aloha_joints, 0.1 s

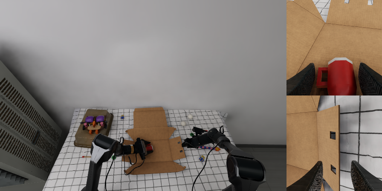R joints -7 96 -50 39 50 -36, 300 -229 81, 12 47 -87, 6 -88 -47, 36. L joints -21 125 -42 56 -62 -10, 306 5 24, 26 -87 -41, -96 -29 -1, 56. Camera -67 48 936, 69 1 -73, 1 -100 0
[-0.373, 2.189, -0.733, 0.983, -1.079, -0.181, 0.57, -0.128, 1.679, -0.868, 0.673, 0.879, -0.626, 0.36]

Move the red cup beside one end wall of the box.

[-0.341, 2.163, -0.705, 1.006, -1.086, -0.179, 0.57, -0.117, 1.677, -0.873, 0.671, 0.880, -0.674, 0.61]
